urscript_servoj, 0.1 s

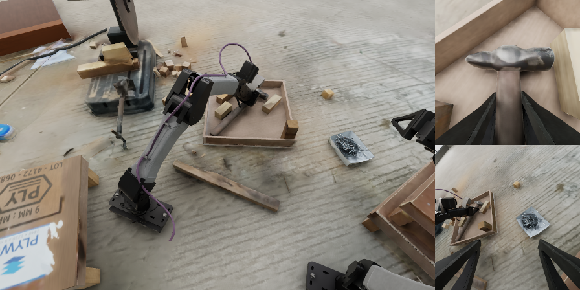R joints -17 73 70 -41 -33 1, 358 -323 302, 74 34 -59, 12 -92 -38, 79. L joints -17 149 119 -19 1 2, 615 117 29, 61 -21 -76, -33 -94 0, 30. Camera -118 7 701, 53 20 -82, 36 -93 1
servoj([-0.2922, 1.2823, 1.2269, -0.7164, -0.5683, 0.0097]) # right
rq_move(31) # right
servoj([-0.2951, 2.6027, 2.0692, -0.3336, 0.0219, 0.0267]) # left
rq_move(170) # left

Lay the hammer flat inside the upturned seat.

rq_move(32) # right
servoj([-0.2926, 2.6139, 2.0750, -0.3352, 0.0213, 0.0228]) # left
rq_move(255) # left
